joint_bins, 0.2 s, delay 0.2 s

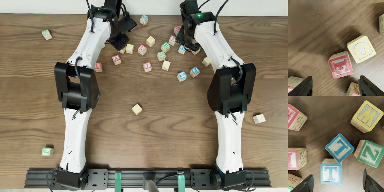R joints 11 143 128 -57 12 40, 556 -175 70, 34 -15 -93, -49 -87 -4, 52. L joints -12 146 136 -61 3 33, 556 128 73, 30 -10 -95, -68 -72 -14, 51. Camera 62 34 787, 32 -2 -95, 0 -100 2

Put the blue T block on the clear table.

128 128 128 128 127 127 131 127 127 126 130 127 211 129
